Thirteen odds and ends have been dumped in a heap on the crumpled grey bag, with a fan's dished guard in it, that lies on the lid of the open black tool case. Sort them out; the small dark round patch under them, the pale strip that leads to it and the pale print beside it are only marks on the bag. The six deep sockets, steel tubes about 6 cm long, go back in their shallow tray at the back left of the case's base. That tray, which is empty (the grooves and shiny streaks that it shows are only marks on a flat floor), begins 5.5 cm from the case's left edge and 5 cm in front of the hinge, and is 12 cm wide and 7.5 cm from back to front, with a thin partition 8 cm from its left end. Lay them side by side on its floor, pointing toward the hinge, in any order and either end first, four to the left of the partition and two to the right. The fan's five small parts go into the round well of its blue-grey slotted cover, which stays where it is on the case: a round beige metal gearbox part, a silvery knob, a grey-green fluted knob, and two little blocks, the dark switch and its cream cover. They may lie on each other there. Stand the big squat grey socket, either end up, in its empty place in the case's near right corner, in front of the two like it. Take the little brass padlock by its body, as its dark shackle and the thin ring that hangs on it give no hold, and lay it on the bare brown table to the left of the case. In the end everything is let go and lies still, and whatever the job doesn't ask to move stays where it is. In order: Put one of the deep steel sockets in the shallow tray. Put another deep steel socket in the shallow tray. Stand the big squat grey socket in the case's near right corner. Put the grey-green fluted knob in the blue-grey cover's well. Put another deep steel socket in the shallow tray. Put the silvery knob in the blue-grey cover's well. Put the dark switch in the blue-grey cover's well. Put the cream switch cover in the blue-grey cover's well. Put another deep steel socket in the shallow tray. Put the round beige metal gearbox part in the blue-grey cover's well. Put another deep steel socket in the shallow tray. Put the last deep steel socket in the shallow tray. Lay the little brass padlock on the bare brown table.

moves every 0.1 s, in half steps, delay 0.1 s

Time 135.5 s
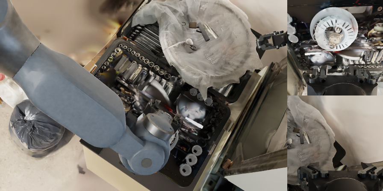C569 R612660355522583552592464519103e594548243 L545697317536579550419500558055e447595312

L514498552499508503512
L519500559499512503512
L520496576501512502508
L513498555500508500500
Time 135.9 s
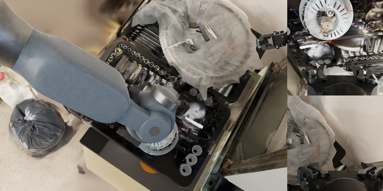C569 R612660355522583552592464519103e594548243 L550697328539580546424499565067e444594312

L513498555500508500509
L519500559499512503509
L520496576499512503506
L514498557500508500500
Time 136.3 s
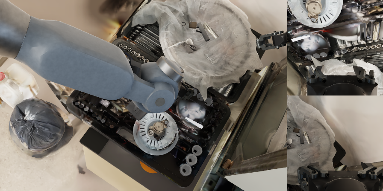C569 R612660355522583552592464519103e594548243 L555696341543581541432499573076e443592311

L512498558500508500500
L519502559499514503500
L520498576501512502500
L513500553500508500500
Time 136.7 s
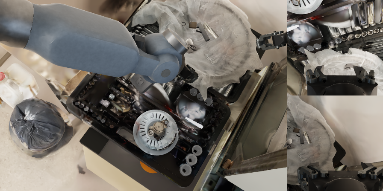C569 R612660355522583552592464519103e594548243 L560695353546581536439499579076e445592312

L511502554500506500500
L519504557500512500500
L521500574500512500500
L511502554501506502500
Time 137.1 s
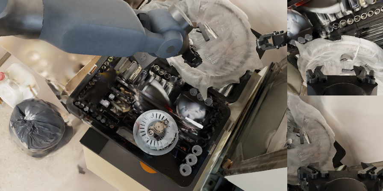C569 R612660355522583552592464519103e594548243 L564694364550581532446500584076e449593312

L513504555501506502500
L520510556500512500500
L517508569500510500500
L507506551500506500500
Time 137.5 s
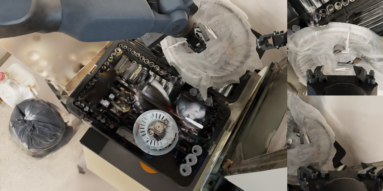C569 R612660355522583552592464519103e594548243 L568695373552581529452499588076e455595312

L511510539502504499500
L513520527
L513522521498504501500
L510516520
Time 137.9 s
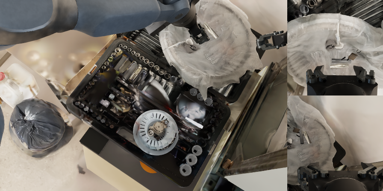C569 R612660355522583552592464519103e594548243 L572697379553580527456499590076e461598312

L504514520500502500500
L504514511
L504514509
L506510509501502502500
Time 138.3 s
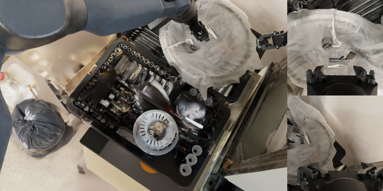C569 R612660355522583552592464519103e594548243 L574698383554580526457500590076e465601312

L503512507
L503512507
L502510506500502500500
L501508502
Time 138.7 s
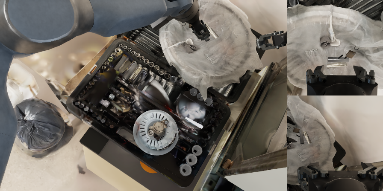C569 R612660355522583552592464519103e594548243 L575700384554580525458499591076e467602312

L498506501
L499506496
L499506496
L499504498
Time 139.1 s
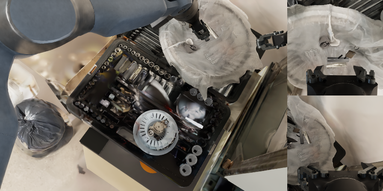C569 R612660355522583552592464519103e594548243 L575700385554580526458499591076e467602312

hold
hold
hold
L510518504
L518530508500502500500
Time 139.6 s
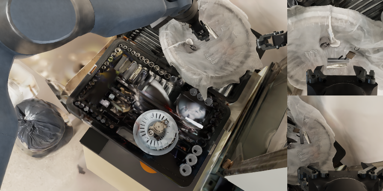C569 R612660355522583552592464519103e594548243 L575701385554580525459499591076e468603312

L518534508
L507516512
L505510513
L508512510500502500500
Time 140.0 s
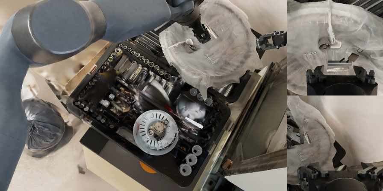C569 R612660355522583552592464519103e594548243 L578706386554581525460499591076e473608311

L510516504
L506512509
L505508507
L504508505e504520499
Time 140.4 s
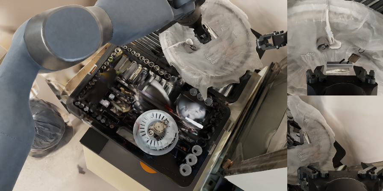C569 R612660355522583552592464519103e594548243 L580709387554581524461499592076e476611310

L506508504e506522498
L508508503
L505504502
L503500501500500500470
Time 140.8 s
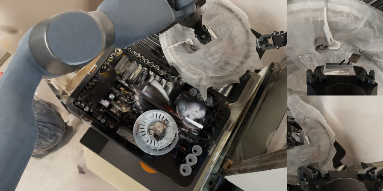C569 R612660355522583552592464519103e594548243 L581711387554581524461499592076e478614309

L501498502500500500470
L502498499499500498479
L502500499499500498481
L502500499500500500481
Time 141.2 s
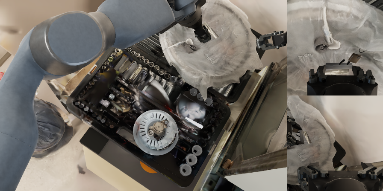C569 R612660355522583552592464519103e594548243 L581711388554580524461499592066e478615309

L502500499500500500481
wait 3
L500492500
L500486500
L501470502
L500456504501502502490
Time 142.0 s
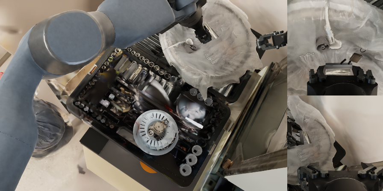C569 R612660355522583552592464519103e594548243 L581709387554581524461499592066e477612310

L490426496502508506490
L480402487503512507490
L467394477504518511490
L457404463504522516490
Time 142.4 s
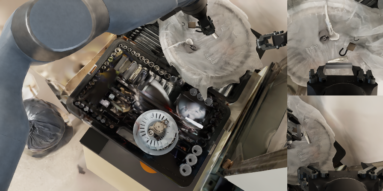C569 R612660355522583552592464519103e594548243 L577692384551583520469496595066e472600310

L450420455503524518490
L445426453505526517490
L444446456504526516490
L446462457501526514490
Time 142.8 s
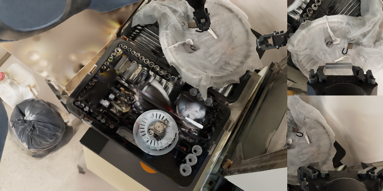C569 R612660355522583552592464519103e594548243 L566677375544589514488491599066e465583308

L461480466501520513490e493448481
L459490467501520513490e495452483
L447498459502526516490
L458500470500520511490
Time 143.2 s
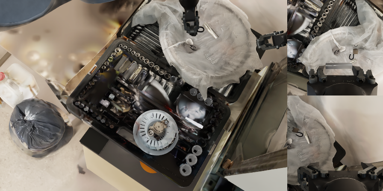C569 R612660355522583552592464519103e594548243 L557675366536593507506490599066e462574305

L460510471499518509490
L452526465501524513490
L457524468498520512490
L464530469497518510490
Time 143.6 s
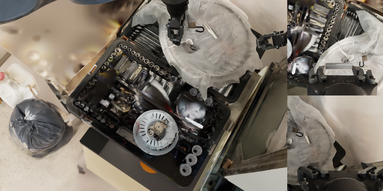C569 R612660355522583552592464519103e594548243 L549679359530595501521492597066e459571304

L458540471499520509490
L458544470497518510490e476516510
L462550470497516508490e475524514
L470556467496516506490
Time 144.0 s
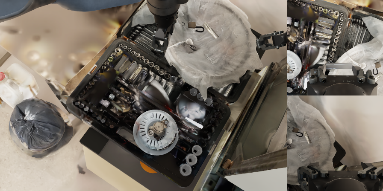C569 R612660355522583552592464519103e594548243 L542687355524597498533494594066e457572305

L468560468496516506490
L478536483499508503490
L480538487500508504490
L476550484498512505490e490532513
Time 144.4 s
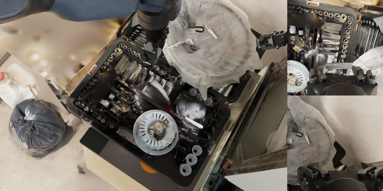C569 R612660355522583552592464519103e594548243 L537697349521598494543496590066e455577307

L471562477496512506490e487540516
L482542481497508503490
L494530490498506501490
L494532496500506500490
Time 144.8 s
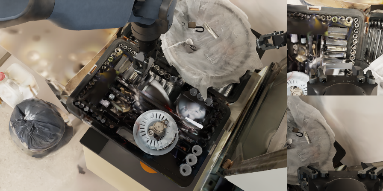C569 R612660355522583552592464519103e594548243 L533706346517598491549499587066e454581309

L491536495
L492526497499504503490
L495520498e494526507
L496516501e488526509
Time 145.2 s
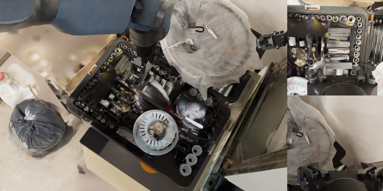C569 R612660355522583552592464519103e594548243 L532713345515598490553500585066e455585310

L497514499500500500490
L497510499
L497510499500502500490
L497512499
